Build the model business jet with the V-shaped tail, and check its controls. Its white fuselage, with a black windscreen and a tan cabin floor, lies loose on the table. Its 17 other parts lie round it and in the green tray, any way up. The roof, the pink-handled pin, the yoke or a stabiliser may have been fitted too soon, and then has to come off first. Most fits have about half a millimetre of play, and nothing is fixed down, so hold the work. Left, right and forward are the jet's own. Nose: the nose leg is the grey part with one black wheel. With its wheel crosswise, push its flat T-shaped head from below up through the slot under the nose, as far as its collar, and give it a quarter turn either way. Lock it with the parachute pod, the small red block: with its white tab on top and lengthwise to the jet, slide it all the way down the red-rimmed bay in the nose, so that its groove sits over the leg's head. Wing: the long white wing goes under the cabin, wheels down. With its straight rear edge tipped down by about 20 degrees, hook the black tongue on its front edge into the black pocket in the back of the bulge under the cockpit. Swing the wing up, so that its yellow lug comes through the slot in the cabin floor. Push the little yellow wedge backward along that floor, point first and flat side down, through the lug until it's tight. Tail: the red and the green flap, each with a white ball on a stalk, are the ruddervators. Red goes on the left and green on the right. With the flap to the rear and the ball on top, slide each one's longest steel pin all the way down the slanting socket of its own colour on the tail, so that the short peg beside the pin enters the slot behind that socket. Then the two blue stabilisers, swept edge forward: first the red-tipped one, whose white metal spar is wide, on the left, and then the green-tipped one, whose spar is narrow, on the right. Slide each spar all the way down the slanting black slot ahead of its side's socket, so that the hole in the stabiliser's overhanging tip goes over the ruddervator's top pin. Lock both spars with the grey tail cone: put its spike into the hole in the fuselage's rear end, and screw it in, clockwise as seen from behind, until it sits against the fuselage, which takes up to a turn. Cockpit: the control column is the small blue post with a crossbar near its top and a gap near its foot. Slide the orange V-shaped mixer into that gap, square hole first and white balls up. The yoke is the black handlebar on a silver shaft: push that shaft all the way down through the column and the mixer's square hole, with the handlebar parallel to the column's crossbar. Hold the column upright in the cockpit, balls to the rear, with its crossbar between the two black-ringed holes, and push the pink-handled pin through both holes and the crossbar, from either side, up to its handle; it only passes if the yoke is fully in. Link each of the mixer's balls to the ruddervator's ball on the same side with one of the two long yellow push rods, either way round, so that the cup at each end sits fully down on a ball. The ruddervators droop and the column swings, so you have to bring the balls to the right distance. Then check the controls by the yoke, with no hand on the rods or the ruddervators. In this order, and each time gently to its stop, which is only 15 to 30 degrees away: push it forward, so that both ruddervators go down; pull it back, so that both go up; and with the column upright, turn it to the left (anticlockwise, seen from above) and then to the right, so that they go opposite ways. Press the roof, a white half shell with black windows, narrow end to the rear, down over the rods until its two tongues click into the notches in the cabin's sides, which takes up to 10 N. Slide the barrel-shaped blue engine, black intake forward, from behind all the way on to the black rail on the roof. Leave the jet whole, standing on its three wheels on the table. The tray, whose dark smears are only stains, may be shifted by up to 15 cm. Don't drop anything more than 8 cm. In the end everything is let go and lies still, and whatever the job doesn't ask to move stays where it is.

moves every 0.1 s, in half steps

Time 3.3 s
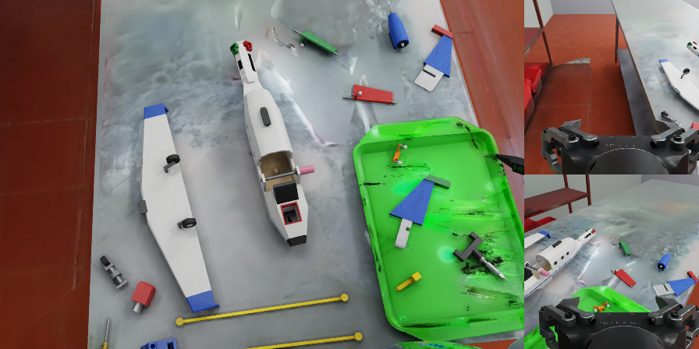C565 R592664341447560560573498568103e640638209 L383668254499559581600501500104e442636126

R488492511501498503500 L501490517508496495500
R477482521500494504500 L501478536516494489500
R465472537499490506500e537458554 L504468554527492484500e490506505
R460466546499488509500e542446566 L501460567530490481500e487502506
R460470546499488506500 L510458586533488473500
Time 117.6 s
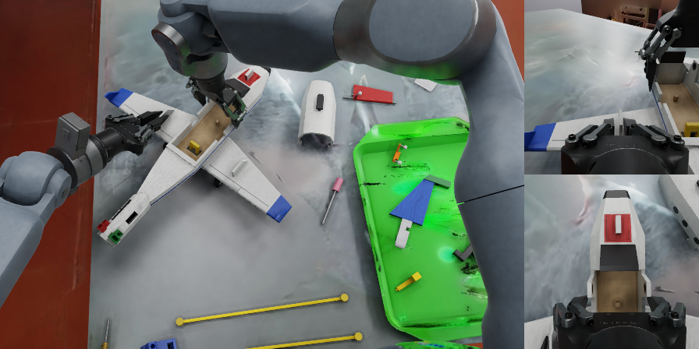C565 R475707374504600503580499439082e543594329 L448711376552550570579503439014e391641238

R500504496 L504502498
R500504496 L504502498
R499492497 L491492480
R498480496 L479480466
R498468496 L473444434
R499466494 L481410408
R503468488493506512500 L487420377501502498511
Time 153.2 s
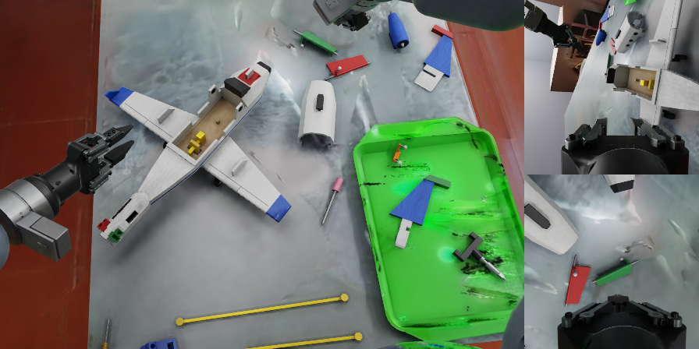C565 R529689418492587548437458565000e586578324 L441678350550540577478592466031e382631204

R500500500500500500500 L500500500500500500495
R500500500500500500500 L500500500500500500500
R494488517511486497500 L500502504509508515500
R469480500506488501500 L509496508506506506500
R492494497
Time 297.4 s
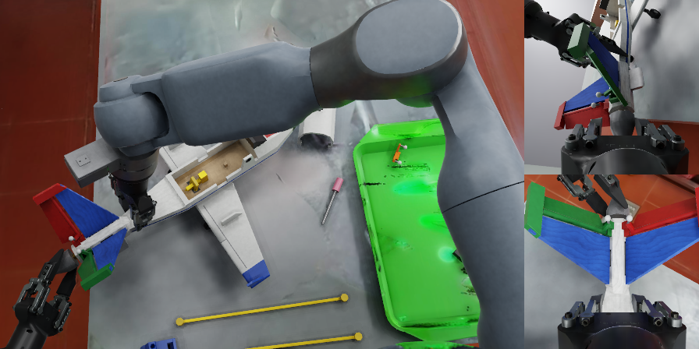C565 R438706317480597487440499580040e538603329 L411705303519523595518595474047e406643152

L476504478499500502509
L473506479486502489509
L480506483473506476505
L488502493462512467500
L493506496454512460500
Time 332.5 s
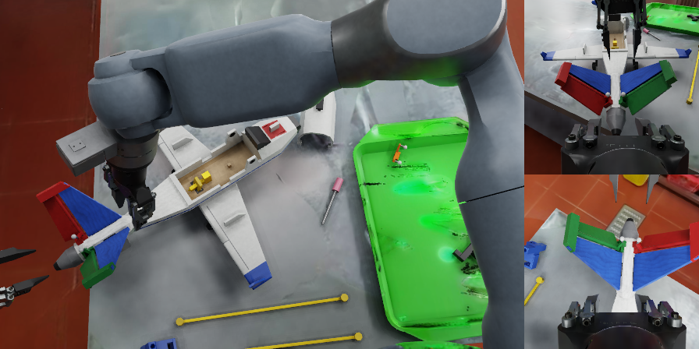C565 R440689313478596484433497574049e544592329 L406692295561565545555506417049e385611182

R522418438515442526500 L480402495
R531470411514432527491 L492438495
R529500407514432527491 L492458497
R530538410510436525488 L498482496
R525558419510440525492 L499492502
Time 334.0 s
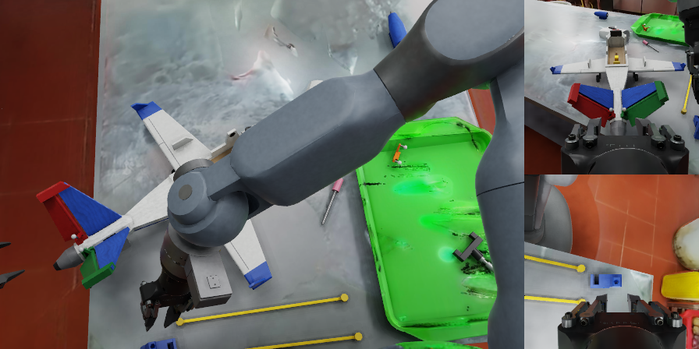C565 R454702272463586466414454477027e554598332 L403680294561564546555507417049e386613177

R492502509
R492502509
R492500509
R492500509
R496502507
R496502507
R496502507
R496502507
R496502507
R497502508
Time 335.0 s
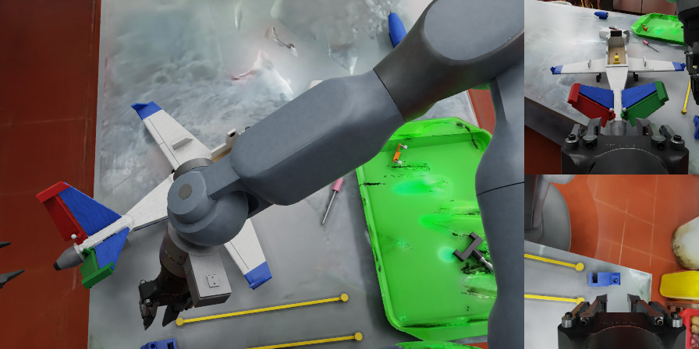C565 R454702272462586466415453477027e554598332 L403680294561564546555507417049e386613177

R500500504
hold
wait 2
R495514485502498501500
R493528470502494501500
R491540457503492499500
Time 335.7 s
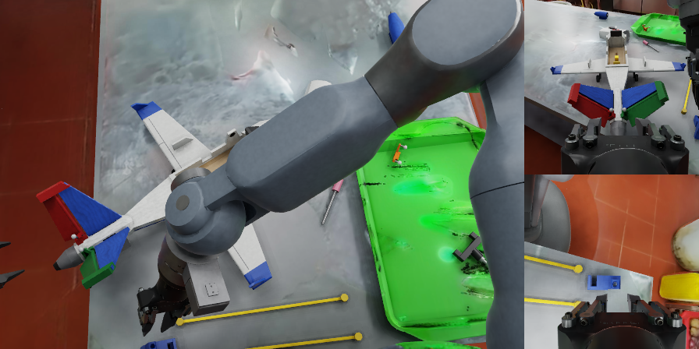C565 R453705269462586466416453475027e551601332 L403680294561564546555507417049e386613177

R488544462
R489536477e483554504
R491528488e497556505
R492512495
R496502500
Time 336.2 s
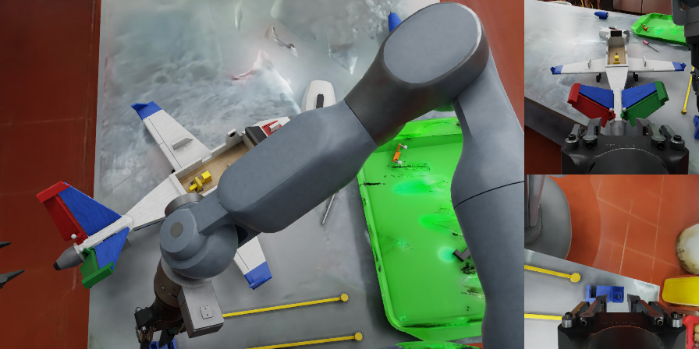C565 R451712264463586466416453473027e547609332 L403680294561564546555507417049e386613177

R497498501500498500473
R497500501500498500473
R497500501500500500482
R498500499500500500488
R498500499500500500488
R498500499500500500488
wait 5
R500478500 L513502513504490490500
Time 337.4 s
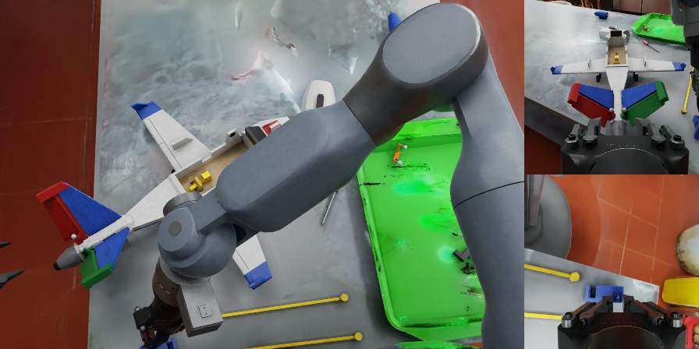C565 R451712264463586466416454473013e548608332 L404679296561563548557507418049e386613176

R500458500 L525504527508478479500
R492416521505504510490 L543514534508470468493
R486386541507510519490e567462506 L554514543511464460493
R485378552508512521490e580464505 L559516546513464456490
R485390552508512521490 L560518544511464455493
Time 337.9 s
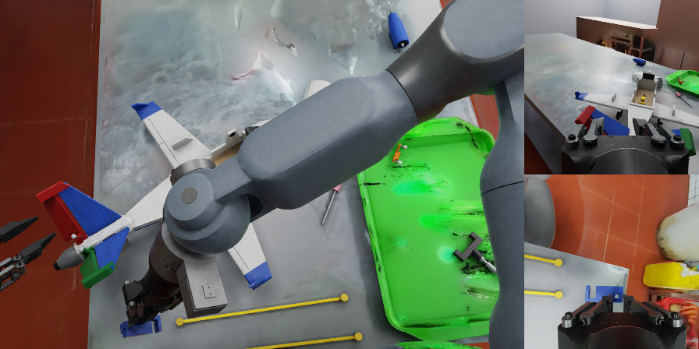C565 R448689273451583473420445477013e559601333 L414680308558536573580494440040e388616173

R483392553510514522490 L552516537509470463493
R483392553510514525490 L547514527506476471495
R478404569512516531490 L532510517504484482500
R472418586516520536490 L524510508502492489500
R466444615519530545490 L510504504500498496500
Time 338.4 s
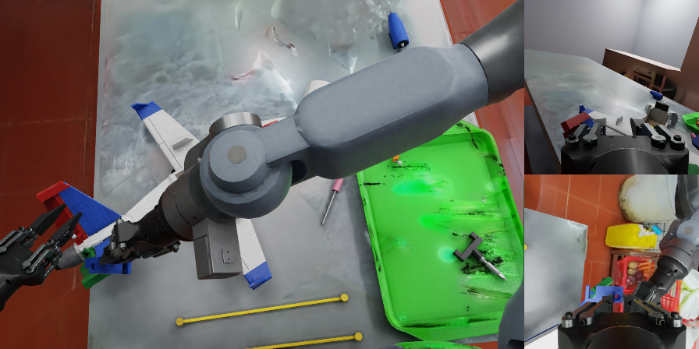C565 R440665293426567493435426482013e575597332 L422681315550521584586481453034e386614176

R461460631521534553490 L506506499
R472508621515530547490 L501504498
R472534605514526542490 L499504497
R480554582510522530490 L499504497
R486554564508516521490 L499504497
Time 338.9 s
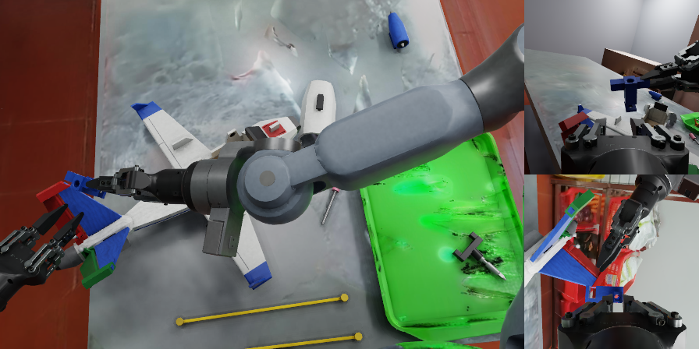C565 R432668320408533520463409482013e582612333 L423681315551521584586481453034e386614177

R491538537505510515490 L498504499
R496528526502508508490 L498504499
R496510510
R498504503
hold
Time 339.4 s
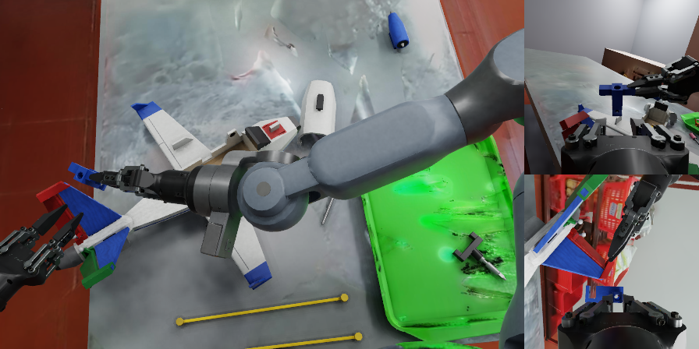C565 R430673324407528525467407482013e581618333 L422682315551521584586481453034e386614178

hold
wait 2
L509494520498500499500
L516486538496500500500
L524486548494502501500
L527486552
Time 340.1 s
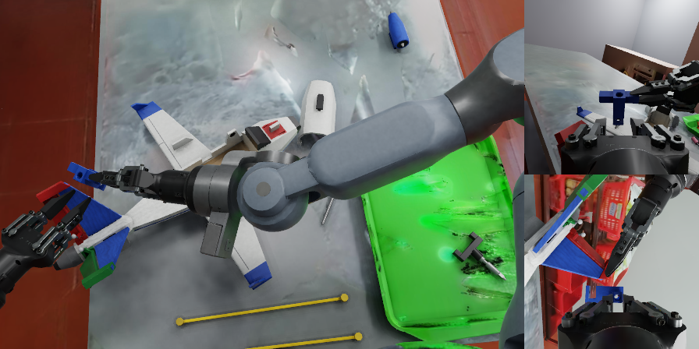C565 R430673324407528525467407482013e580618333 L426680322551523583586479453034e384611184

L522494540
L515502526
L504504512
L502500504
L499498502499500502466
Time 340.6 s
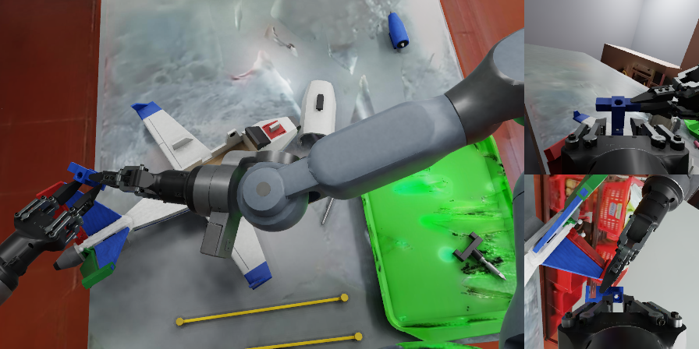C565 R430673324407528525467407482013e580618333 L429681326552524582585479453029e382609191

L499498502500500500466
L499496502502500501477
L500496500502500501483
L500496500500500500483
L500496500500500500483
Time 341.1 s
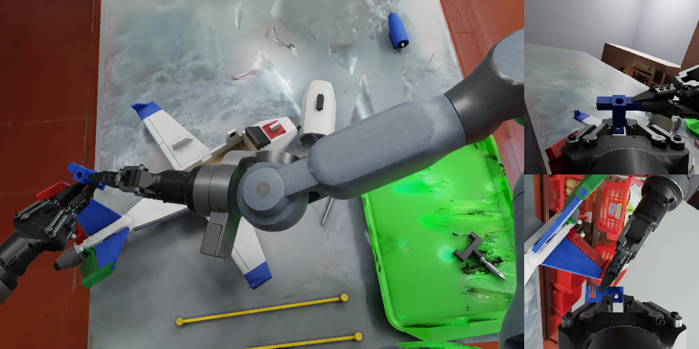C565 R430672324407528525467407482013e580618333 L428681326551524582586479453018e382609191

hold
hold
hold
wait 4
R502502501500500500514
R502502501500500500513
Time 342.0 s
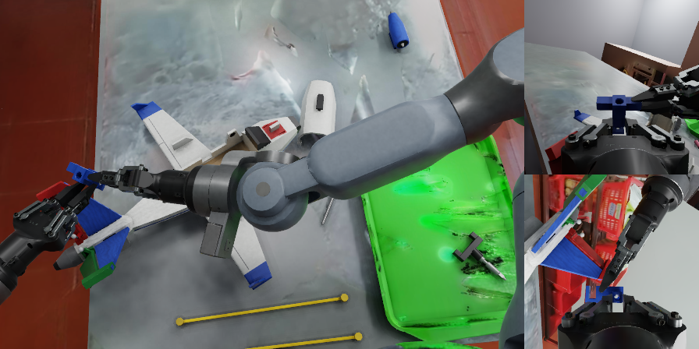C565 R430672324407528525467407482017e581618333 L428680326551524582586479453018e383609190

R502502501500500500511
hold
hold
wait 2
R515496495
R531490491
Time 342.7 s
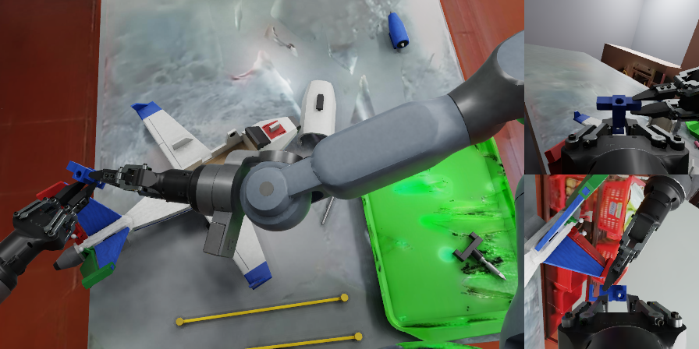C565 R432672324407528525467407482024e582618332 L428680327551524582586479453018e383609190

R537486485
R536486484
R532486487
R531488488
R516492489
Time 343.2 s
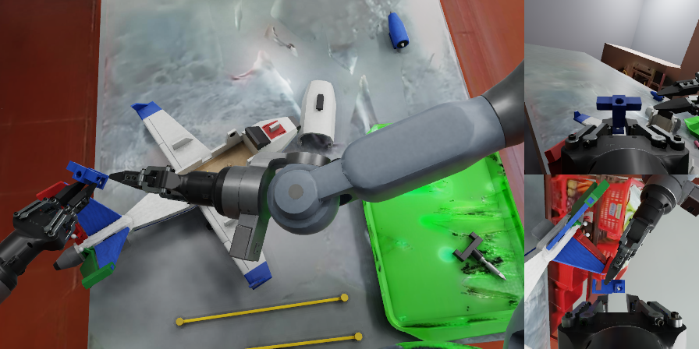C565 R441670322407528525467407482024e591616330 L428680327551524582586479453018e383609190

R505496492
R499496494
R498496496
R498496496
R499496497
R499496497
R498496496
R498498496
R499498497
R499498497
R498498496
R498498496
R505464492
R514432485
R519386477
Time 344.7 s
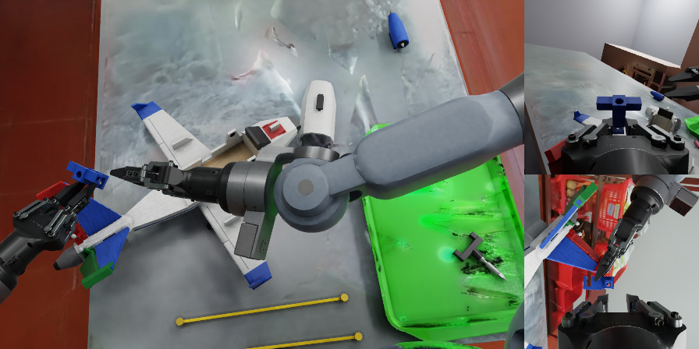C565 R443662321408529526466407483024e595611329 L428680326551524582586479453018e383609190

R525368471
R527354467
R527358467
R527358467
R528356470
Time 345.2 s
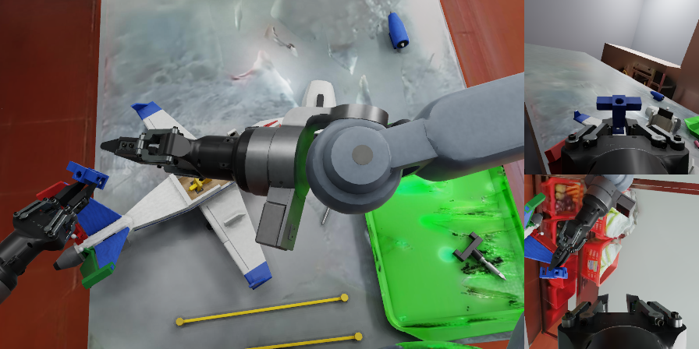C565 R450628315408529525466407484024e606598322 L428680326551524582586479453018e383609190

R523378474
R517400480
R512438484
R508458491
R504482498
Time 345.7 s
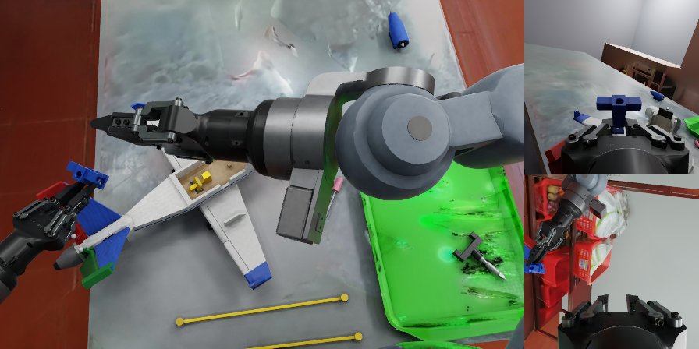C565 R454611312407528525467407482024e610592318 L428680326551524582586479453018e383609190

R501490498
hold
hold
R500508504499500497500e498496499
R503536518492506490500e496490500
R510576541482512480500e491482499
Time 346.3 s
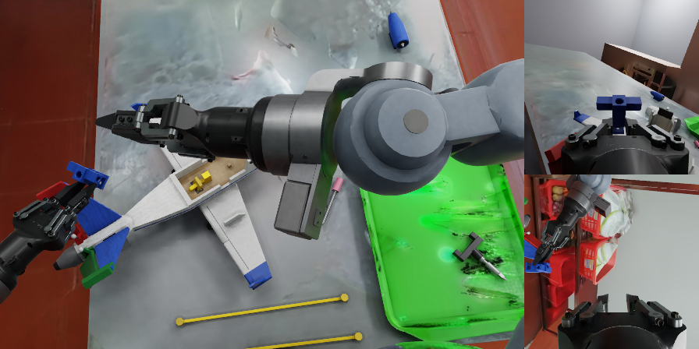C565 R455616314409534526462408487024e610590318 L428680326551524582586479453018e383609190

R521610558476518471500e487476499
R537634573470526465500e485468498
R556652580468530461500e482462496
R579658585467534458500e483460494
R602658587466540456500e481458493
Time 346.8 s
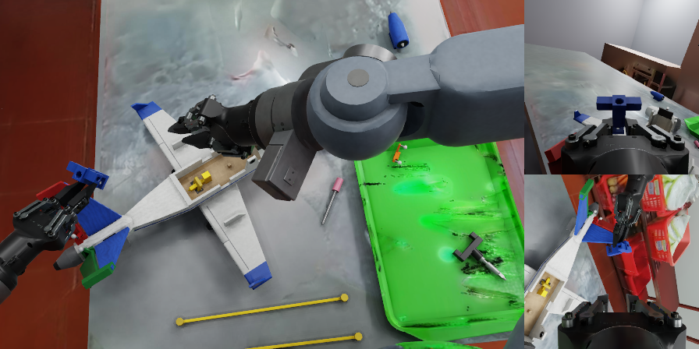C565 R469652332434569530436428525024e607582317 L428680326551524582586479453018e383609190

R621646582467544454500e477456491
R632628575470544458500e480456487
R636604565475542464500e485458486
R632584556480540468500e488464485
R615560543484534473500e487468487
